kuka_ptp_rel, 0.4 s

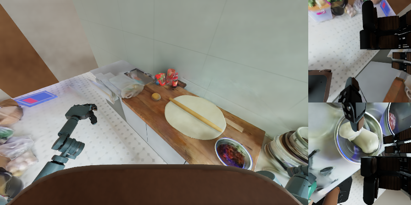R joints 121 -81 154 65 -103 -109 -93, -81 -734 90, 6 2 -100, 97 -24 5, 73, tips -75 -65 115, -92 -147 119, -71 -165 116, -14 -82 63, 5 -92 53. L joints -86 -68 -82 105 -150 28 -43, 501 428 123, -11 2 -99, 87 49 -9, 110, tips -77 58 117, -102 181 108, -78 194 104, -12 82 61, 8 91 52. Torso joints 156. Base. Camera 60 2 717, 71 -1 -71, 0 -100 0

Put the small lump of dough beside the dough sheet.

R: GRIP(78.3)
L: GRIP(111.9)
SET_base({forward 0.0, left 0.0, turn_left 0.06})
